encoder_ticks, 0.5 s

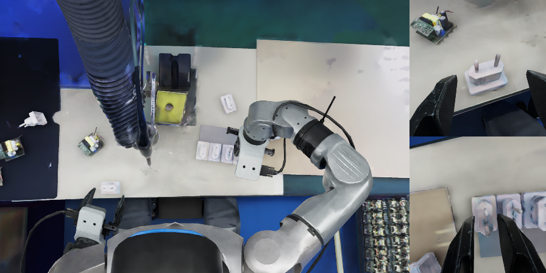R joints -67 -61 84 6 -5 -44 69, 183 -154 47, -34 7 -94, 23 97 -1, 19. L joints 61 45 -19 -27 -12 -21 10, 94 151 32, 82 -25 -51, -29 -96 0, 59. Camera 142 -4 857, 10 -8 -99, -1 -100 8
1287,1356,3000,2111,1994,1551,2834,19,2737,2557,1832,1736,1908,1806,2162,59

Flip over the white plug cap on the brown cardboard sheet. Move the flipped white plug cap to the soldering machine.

1261,1284,2995,2123,2101,1545,2871,19,2720,2771,1945,1812,1780,1702,1938,59
